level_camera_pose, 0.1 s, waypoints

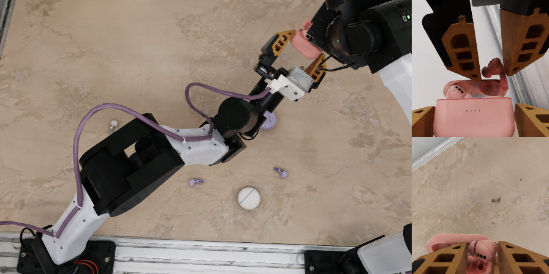R 223 525 363, 15 82 56, 84 20 -50, 22. L 186 560 361, 59 -42 69, 81 30 -51, 60. Camera 802, 1 95 31, 100 -1 0
R556631341515582556584520450022 L546640340559458569581530449060

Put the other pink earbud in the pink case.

R554629340512579560583525450018 L546640340559458569581531450054
